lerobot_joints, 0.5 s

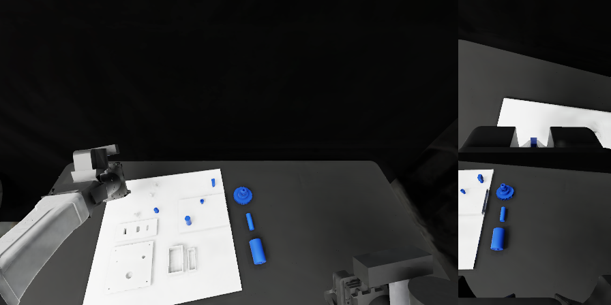R joints 12 57 53 -43 2 2, 254 -201 165, 68 11 -72, 15 -99 -1, 49. L joints 8 126 98 -19 -6 -6, 547 339 47, 66 20 -73, 28 -96 0, 6. Camera 217 17 621, 65 -3 -76, -2 -100 2
{"right_j1.pos": 11.5, "right_j2.pos": 56.6, "right_j3.pos": 53.4, "right_j4.pos": -43.2, "right_j5.pos": 1.8, "right_j6.pos": 2.4, "right_grip.pos": 67, "left_j1.pos": 7.9, "left_j2.pos": 126.0, "left_j3.pos": 97.7, "left_j4.pos": -18.5, "left_j5.pos": -6.0, "left_j6.pos": -6.1, "left_grip.pos": 9}

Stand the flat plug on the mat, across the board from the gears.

{"right_j1.pos": 11.5, "right_j2.pos": 56.6, "right_j3.pos": 53.4, "right_j4.pos": -43.2, "right_j5.pos": 1.8, "right_j6.pos": 2.4, "right_grip.pos": 66, "left_j1.pos": 8.9, "left_j2.pos": 123.1, "left_j3.pos": 101.5, "left_j4.pos": -24.7, "left_j5.pos": -5.0, "left_j6.pos": -5.0, "left_grip.pos": 0}
